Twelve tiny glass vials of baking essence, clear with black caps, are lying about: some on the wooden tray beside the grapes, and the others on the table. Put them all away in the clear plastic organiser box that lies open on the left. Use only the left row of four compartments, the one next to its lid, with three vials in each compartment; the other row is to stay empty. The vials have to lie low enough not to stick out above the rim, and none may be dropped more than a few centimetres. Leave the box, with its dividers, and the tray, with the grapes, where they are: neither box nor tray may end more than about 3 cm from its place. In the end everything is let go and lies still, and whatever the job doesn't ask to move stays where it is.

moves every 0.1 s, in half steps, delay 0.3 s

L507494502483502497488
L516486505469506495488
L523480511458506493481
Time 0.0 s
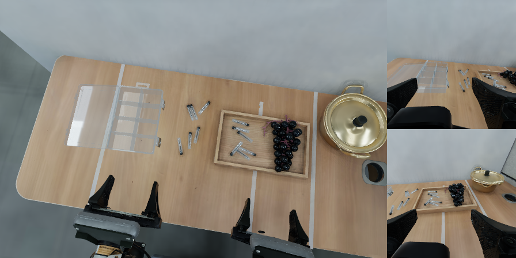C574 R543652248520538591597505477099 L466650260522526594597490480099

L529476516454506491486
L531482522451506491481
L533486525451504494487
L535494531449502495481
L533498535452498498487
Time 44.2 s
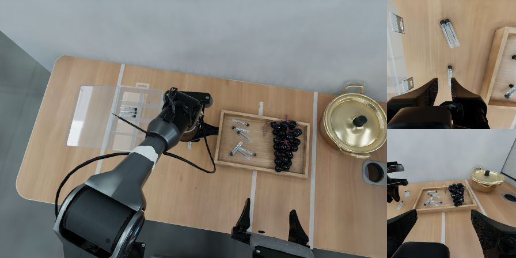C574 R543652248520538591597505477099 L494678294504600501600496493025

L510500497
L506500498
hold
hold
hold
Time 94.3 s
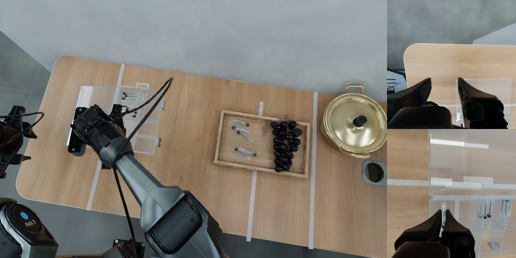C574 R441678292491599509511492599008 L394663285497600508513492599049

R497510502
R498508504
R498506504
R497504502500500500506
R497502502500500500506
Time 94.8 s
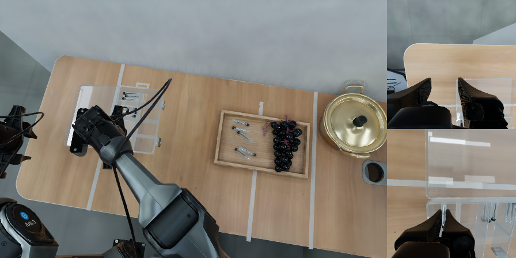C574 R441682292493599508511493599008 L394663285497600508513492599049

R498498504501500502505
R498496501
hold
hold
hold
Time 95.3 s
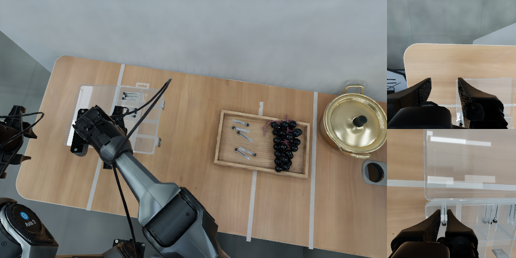C574 R441683292493599507511493599013 L394663285497600508513492599049

hold
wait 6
R500484500501502502500
R498466501504502505500
R498444501508500507500
R500432500509500509500
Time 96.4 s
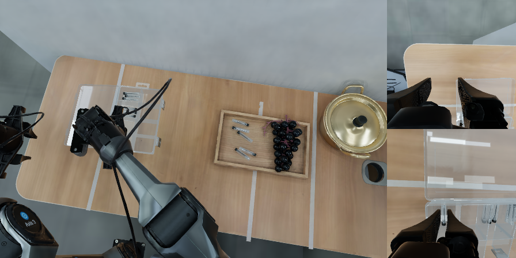C574 R441682292493599508511493599013 L394663285497600508513492599049

R513452498505504506500
R528476497501508502500
R552498494497510500512
R575504497498512497512
R567502503499510498507
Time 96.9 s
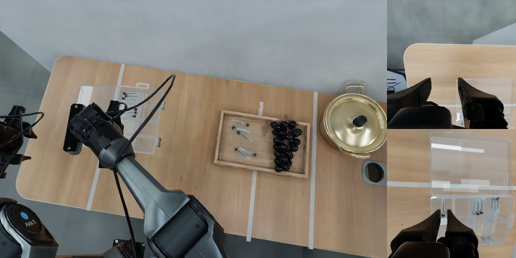C574 R441671292488598513511489599013 L394663285497600508513492599049

R571500505499510498500
R576498502499508498500
R589500500498508497500
R566500502499506498500
R566500502499506498500
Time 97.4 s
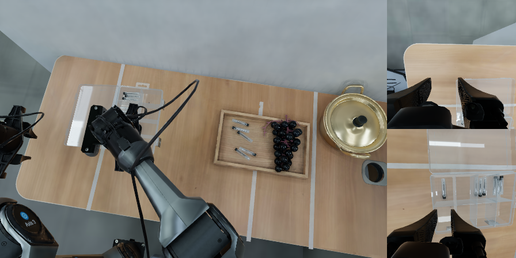C574 R453671291490599512517490598025 L394663285497600508513492599049

R572500500499506498500
R586502499498506497500
R566502502498506497500
R567502501498506497500
R573500499498506497500
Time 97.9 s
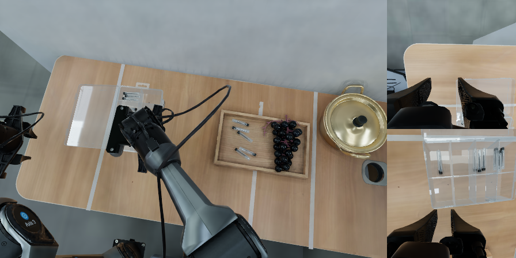C574 R469671290492599511521491597025 L394663285497600508513492599049

R589502497498506497500
R567502501
R566502499498504497500
R572502497498506497500
R588502495498506497500
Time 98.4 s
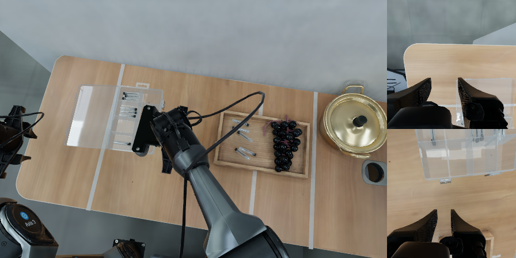C574 R483671289495599509524492597025 L394663285497600508513492599049

R569502499498506497500
R569502499
R575502497498504497500
R590504494496506495500
R568504495498506497500
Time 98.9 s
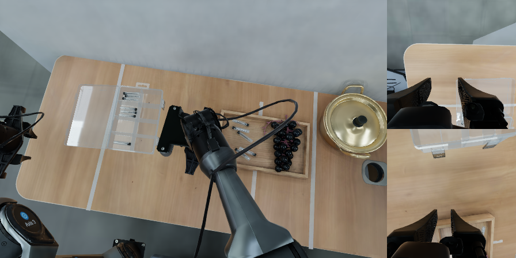C574 R498671288496600508528493596025 L394663285497600508513492599049

R568504495496506498500
R575502495496504498500
R590502494495506496500
R567504493496504498500
R564504493494504499500
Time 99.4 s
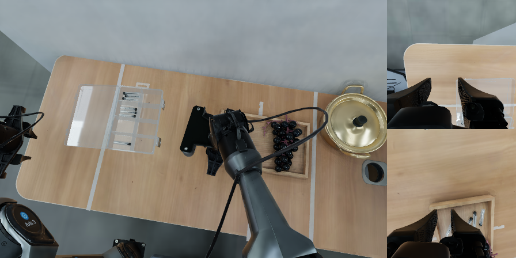C574 R511671288498600507531494595025 L394663285497600508513492599049

R563504491493504498500
R565504490493504498500
R557504490494504499500
R549504489494504499500
R536504488494502499500
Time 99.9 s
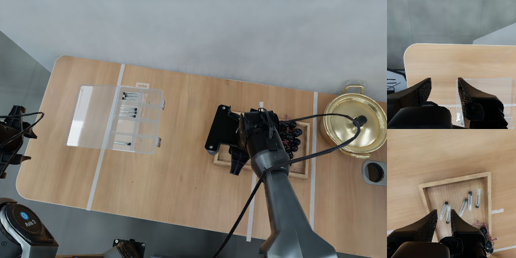C574 R525671288499600506534495594025 L394663285497600508513492599049

R525510490494504499500
R517516490494506499500
R516520491494508499500
R516522491494510499500
R515524494496510501500
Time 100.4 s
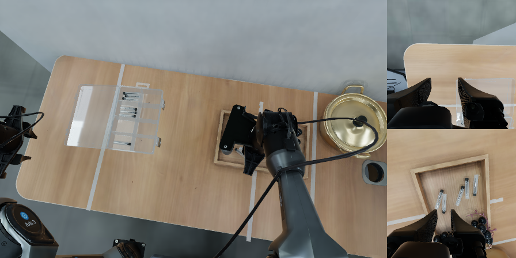C574 R532671287499600505536495593025 L394663285497600508513492599049

R516526495496510501500
R515522497497508500500
R509516496497506500500
R505512496497506500500
R505510496
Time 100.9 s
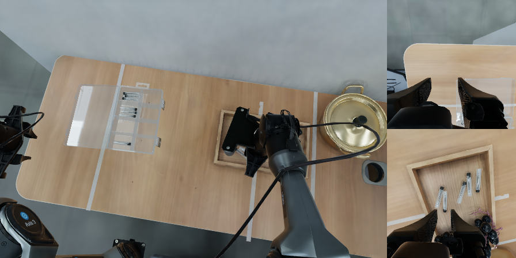C574 R535674287499600504539496592025 L394663285497600508513492599049

R505510496
R506510495
R505508496
R506504498
R502502499
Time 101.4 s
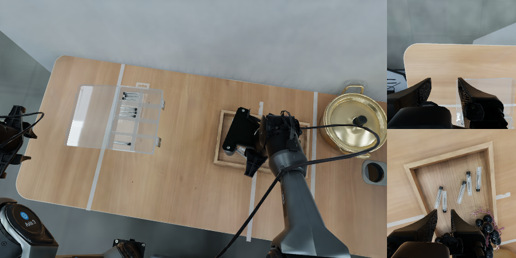C574 R535675287499600504541496591025 L394663285497600508513492599049

hold
hold
hold
R512506496498498501488
R521512492498496501488
R529518489500496500494
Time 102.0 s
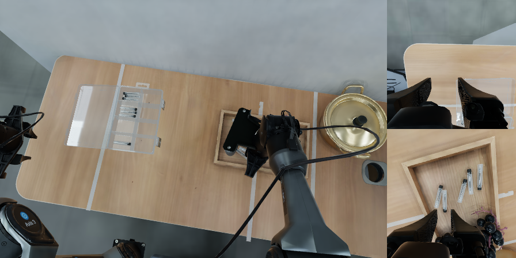C574 R535676286500600503542497591025 L394663285497600508513492599049

R529520486
R519520491
R509520499
R498520504
R494520505
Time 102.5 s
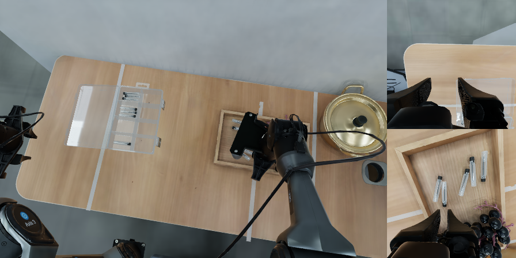C574 R540678284500600502542498591014 L394663285497600508513492599049

R491516504
R488512504
R481508509
R475504510
R471502511
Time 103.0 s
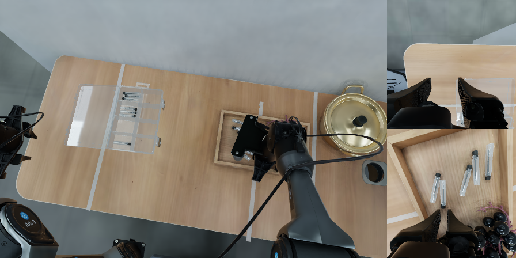C574 R541682284500600503541498591014 L394663285497600508513492599049

R471498514
R479498515
R487498512
R491500509
R493504508
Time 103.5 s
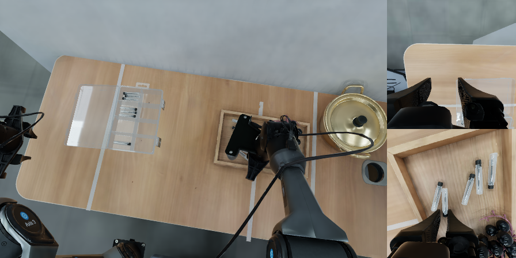C574 R537683285499600502541498591014 L394663285497600508513492599049

R493504508
R493504508
R493504508500498500491
R493504508500498500491
R494504505
R496504501
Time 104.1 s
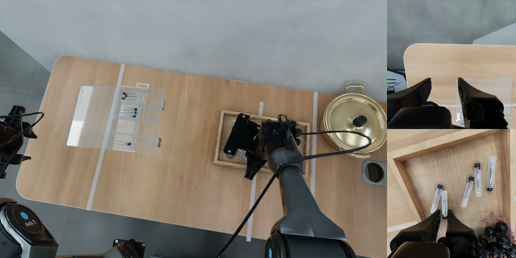C574 R536683286500600503541498591011 L394663285497600508513492599049

R496504498
R496504498
R499502498
R499500498
R499482498
R499464498
R500440497
R502418499
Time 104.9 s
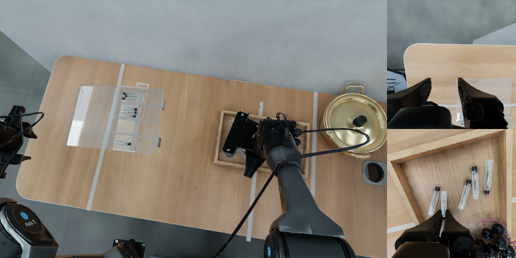C574 R536683287500600503541497591008 L394663285497600508513492599049

R502430499
R502452499
R502472499
R502478499
R503478500
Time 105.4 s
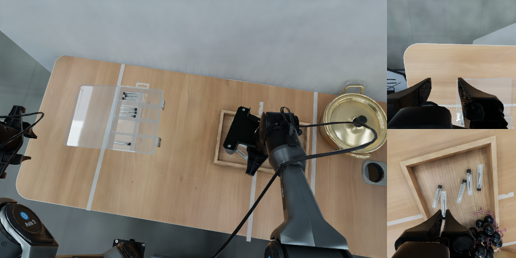C574 R535676287500600501540499592008 L394663285497600508513492599049

R503478500
R503482500
R501488502
R500494500
hold
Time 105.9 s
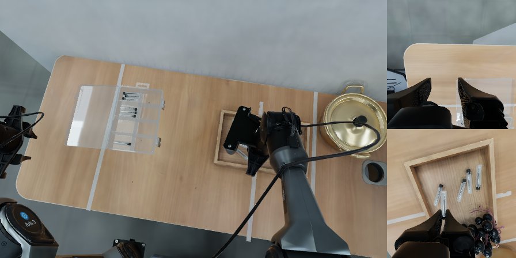C574 R535674287500600502540498592008 L394663285497600508513492599049

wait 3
R478498501503496500500
R456496505503492500500
R432496505504490502500
R418496506504492502500
R420496506504494502500
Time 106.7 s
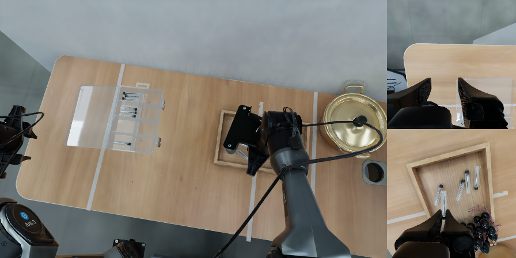C574 R534672287500600503540497592008 L394663285497600508513492599049

R419496507504496502500
R417494508504496502500
R411494510504496502500
R434498508
R435500506501496502500
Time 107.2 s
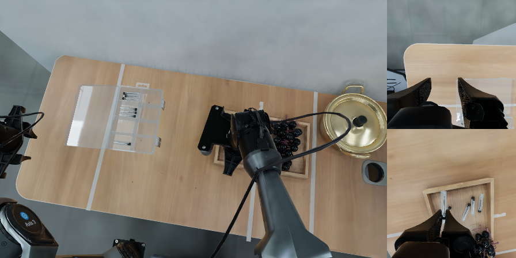C574 R518671288499600505533495594008 L394663285497600508513492599049

R426502504501496502500
R418502506501496502500
R434504504
R434504504500496500500
R426504504501496502500
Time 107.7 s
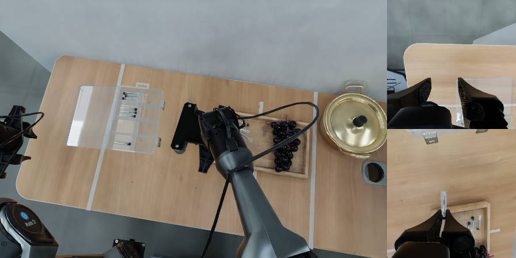C574 R501668289497600509529492595008 L394663285497600508513492599049

R419504507501496502500
R436506504
R436508504500496500500
R429508505501496502500
R418508506501494502500
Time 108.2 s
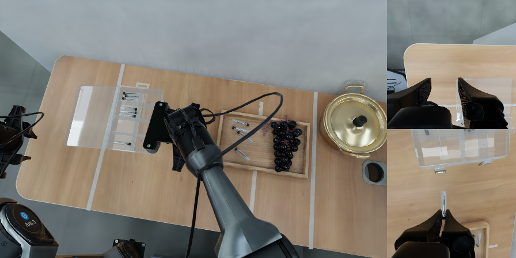C574 R487668290495599510526491596008 L394663285497600508513492599049

R434508504
R434508504500496503500
R429510505500496503500
R418510506501496502500
R435510503
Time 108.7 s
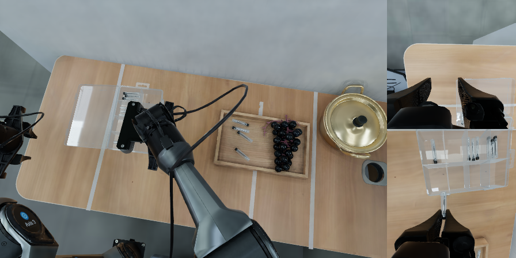C574 R471668291493599511522491597008 L394663285497600508513492599049

R432510502500496500500
R429508505501494502500
R433508507
R436510504501492502500
R440510502501492502500
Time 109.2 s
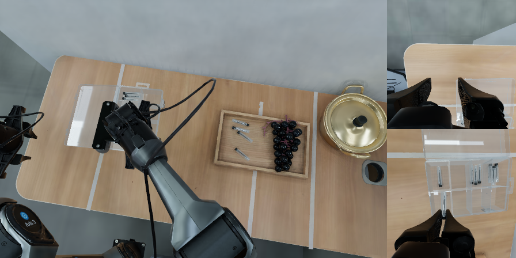C574 R458669292491599512519490598008 L394663285497600508513492599049

R454514501500490500500
R467518499499490498500
R484528499498492497500
R493534500496496495500
R497538500496498495500
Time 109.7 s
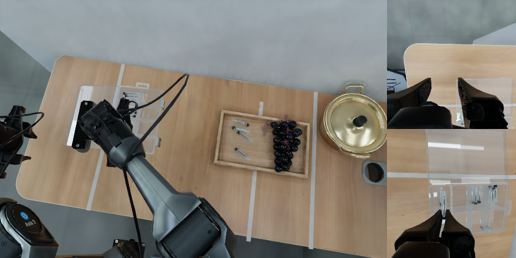C574 R446670293489599512514489598008 L394663285497600508513492599049

R497536500496498495500
R497532500
R496528501498498497500
R494526502
R494526502498498497500
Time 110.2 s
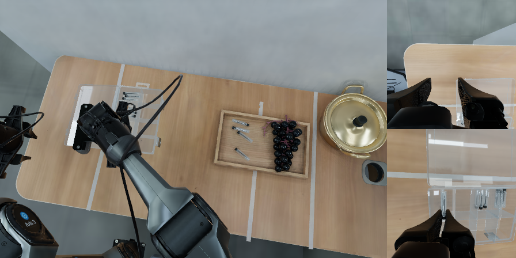C574 R445675293491599509512492599008 L394663285497600508513492599049

R496520501
R496518501
R497516500
R497514500499498498505
R497512500499498498505
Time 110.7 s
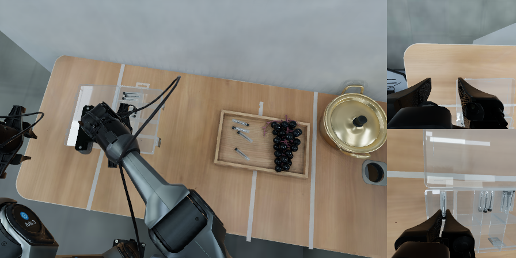C574 R445679293493599507512493599008 L394663285497600508513492599049

R497512500
R497508500
R497508500
R497506500
R498504501
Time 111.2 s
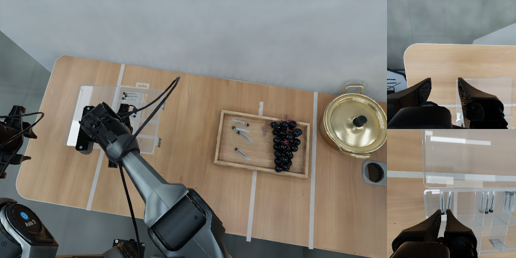C574 R445680293493600507512494599012 L394663285497600508513492599049

hold
hold
hold
R500484500504500502500
R500470500505500504500
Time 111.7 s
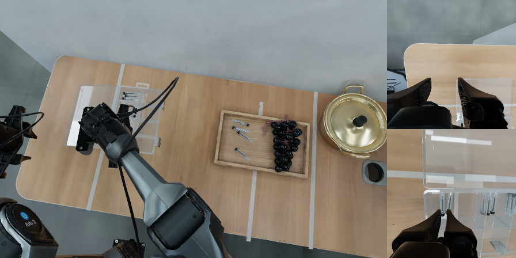C574 R445681293494600507511494599012 L394663285497600508513492599049

R500450500508500507500
R500436503511500509500
R514452499508508507500
R526474498502516503500
R554492496498520501514
R575498495497524500514
R571498503500520500507
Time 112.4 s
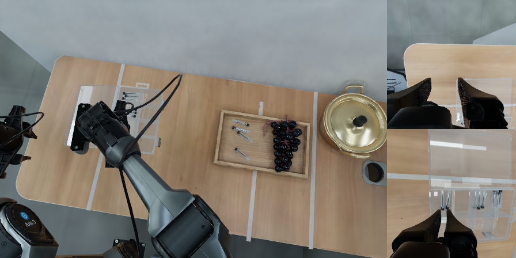C574 R445672292490599511512490599012 L394663285497600508513492599049

R574496503500520500500
R578494502500518500500
R590496498499518498500
R568496502502514499500
R568496502502514499500
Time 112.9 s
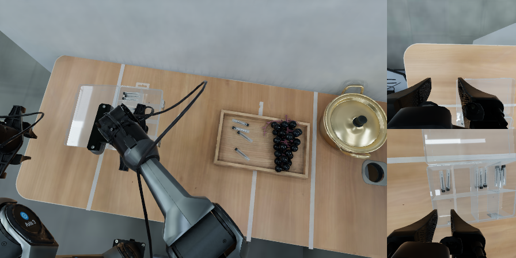C574 R457672290492599509523493597025 L394663285497600508513492599049

R574496500502514499500
R590498498499516498500
R570498501500512500500
R572498500502512499500
R576498496500514497500
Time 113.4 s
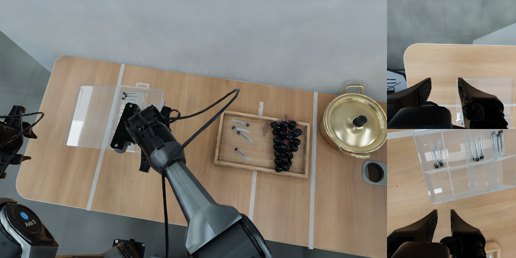C574 R474671290494600508533494594025 L394663285497600508513492599049

R591498496500516497500
R570500498500512497500
R570500498500510497500
R576500496500512497500
R592500494499514498500
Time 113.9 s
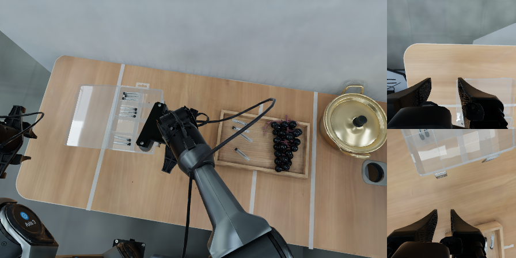C574 R489671289496600507542496591025 L394663285497600508513492599049

R572500497500510497500
R574500496500510497500
R578500495499512498500
R594500493498514497500
R572500494499510498500
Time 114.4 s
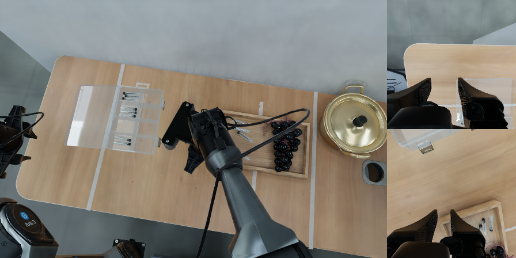C574 R501671288497600505548497588025 L394663285497600508513492599049

R567502491499510498500
R566502489498510497500
R567502491498510497500
R560500491499510498500
R550500491499506498500
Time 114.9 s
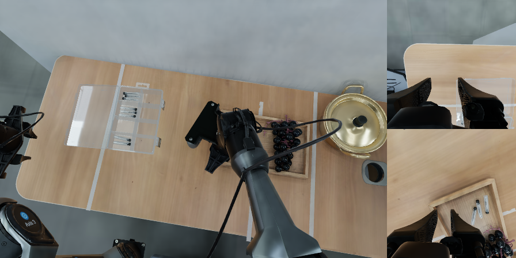C574 R515671287498600504554498584025 L394663285497600508513492599049

R540500491498504497500
R529508492499508498500
R521514492499510498500
R520518493499514498500
R519518496499514498500
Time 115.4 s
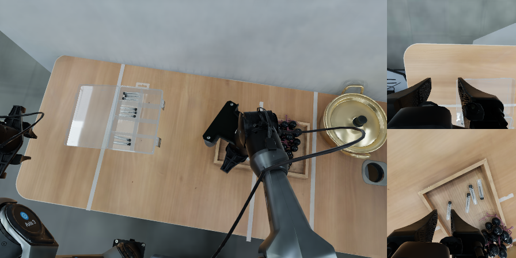C574 R524671287498600504559498581025 L394663285497600508513492599049

R519522496499516498500
R519524496499516498500
R516520495499512498500
R515514497500508497500
R512510496
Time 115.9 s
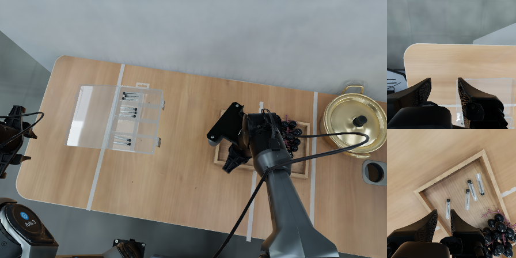C574 R526673287498600503564499577025 L394663285497600508513492599049

R511508495
R509506496
R509506496
R509504499
R506502498
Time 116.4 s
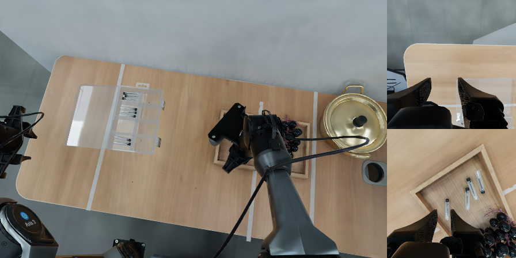C574 R527675287499600503566498575025 L394663285497600508513492599049

R504502499
hold
hold
hold
hold
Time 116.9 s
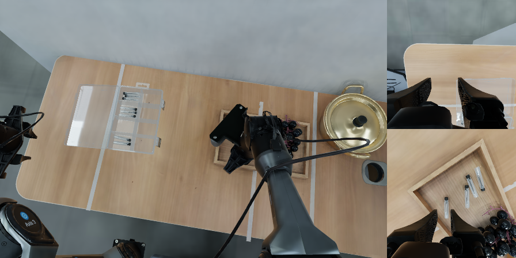C574 R528676286500600503567498574025 L394663285497600508513492599049

R504516502
R506534505
R505542504
R504540502
R501528502
R501520502
R498512501500498500490
R500508500500498500490
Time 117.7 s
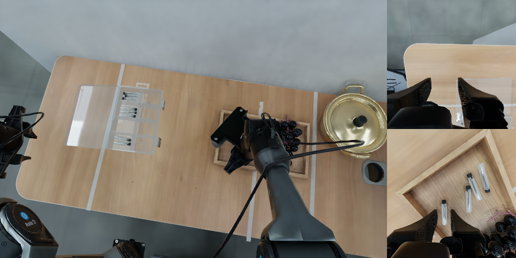C574 R529682287500600503568498574025 L394663285497600508513492599049

R500504500498498501485
R498504497498498501490
R496504495
R496504495
R496504495
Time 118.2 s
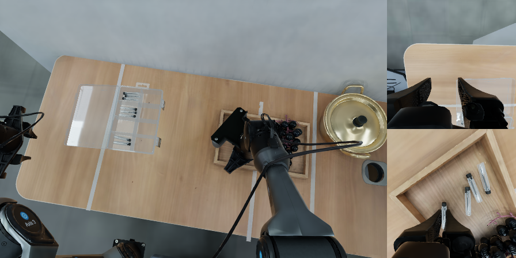C574 R530683288500600504568497574008 L394663285497600508513492599049

R498504497
R498502497
R498500497
R498482497
R498464497
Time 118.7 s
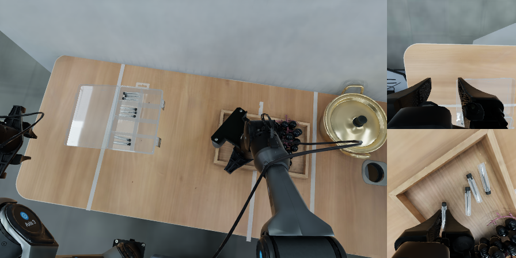C574 R530683287500600504567497574008 L394663285497600508513492599049

R499440498
R499416506
R498430511
R497454510
R496474508
R497480510
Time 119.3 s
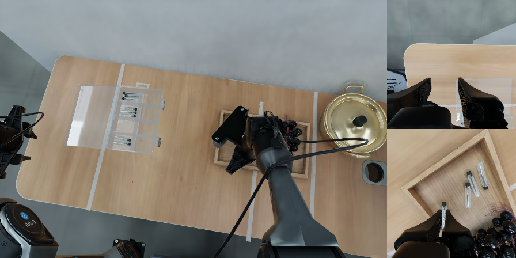C574 R530677286500600501566499575008 L394663285497600508513492599049

R498480511
R497484510
R499490506
R498496501
hold
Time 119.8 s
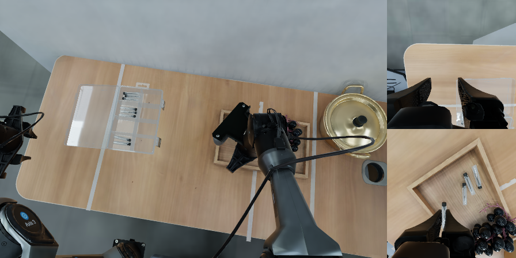C574 R530673287500600503567498574008 L394663285497600508513492599049

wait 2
R480498503500494500500
R456494505503486500500
R432492505503482500500
R418492506503482500500
R421492508504486502500
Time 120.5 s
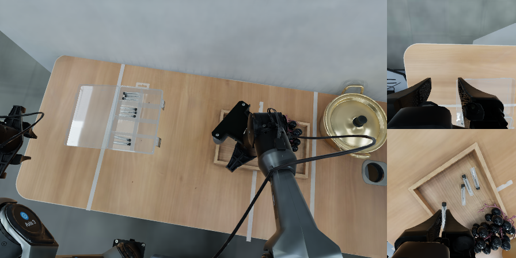C574 R527672288500600504565497576008 L394663285497600508513492599049

R419494507504488502500
R418496506504488502500
R413498506503488500500
R441502504500492500500
R439504505500494500500
